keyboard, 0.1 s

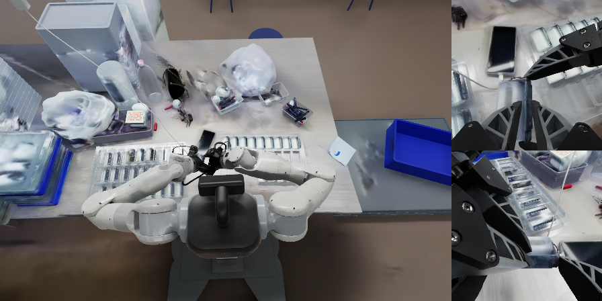R -124 1090 493, -73 64 24, 32 2 95, 72. L -138 1077 491, 25 84 48, 94 -9 -33, 11. Camera 1232, -1 89 46, 100 2 0

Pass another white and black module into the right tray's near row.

R> x40 L> a1 r3 w1 x1
